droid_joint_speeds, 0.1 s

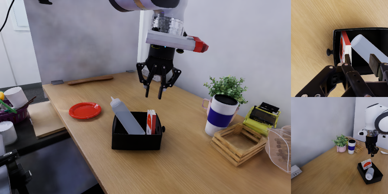R joints 9 24 -6 -111 0 127 -48, 575 19 188, -16 -7 -98, -77 64 8, 38. Camera 246 -275 399, 63 63 -45, 74 -67 9

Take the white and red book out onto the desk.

[0.19, 0.30, -0.07, 0.33, -0.16, -0.19, 0.18, 0.37]
